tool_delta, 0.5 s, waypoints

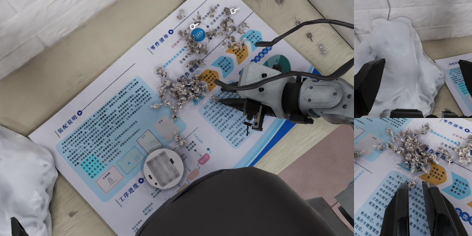R 80 686 173, -78 59 19, 23 -1 97, 13. L -233 544 -43, -40 32 86, 91 0 42, 82. Camera 717, 0 98 19, 100 0 0

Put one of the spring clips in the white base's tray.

R493497521505501499499
